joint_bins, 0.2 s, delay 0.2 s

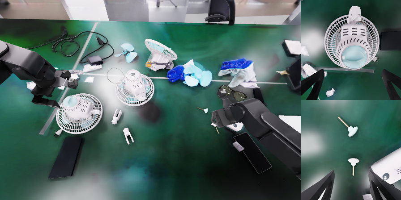R joints -5 39 31 -102 -38 -15 72, 444 -267 77, 20 7 -98, 28 -96 -1, 59. L joints 41 -55 -44 79 40 -81 -65, 498 384 190, 1 0 -100, -99 10 -1, 99. Torso joints 20. Base. Camera 215 28 633, 51 2 -86, 1 -100 -1

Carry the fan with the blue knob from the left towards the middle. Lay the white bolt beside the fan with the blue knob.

128 128 128 128 128 128 128 139 131 128 119 128 122 132 141 253 128 128 128 128
